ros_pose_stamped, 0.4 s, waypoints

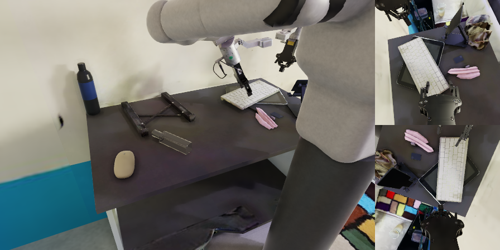R 497 -299 112, -6 25 -97, 93 37 4, 0. L 441 -66 84, -6 -48 -87, -98 19 -4, 66. Camera -260 491 472, 77 -33 -55, -39 -92 0
right_pose: {position: {x: 0.4974, y: -0.2992, z: 0.1115}, orientation: {x: -0.553, y: -0.823, z: -0.088, w: 0.096}}
right_gripper: {position: 0.0000}
left_pose: {position: {x: 0.4412, y: -0.0664, z: 0.0837}, orientation: {x: 0.612, y: -0.750, z: 0.175, w: 0.180}}
left_gripper: {position: 0.0658}

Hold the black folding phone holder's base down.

right_pose: {position: {x: 0.4263, y: -0.2909, z: 0.1336}, orientation: {x: -0.360, y: -0.908, z: -0.073, w: 0.200}}
left_pose: {position: {x: 0.3689, y: -0.1389, z: 0.0707}, orientation: {x: 0.582, y: -0.687, z: 0.284, w: 0.329}}
left_gripper: {position: 0.0665}
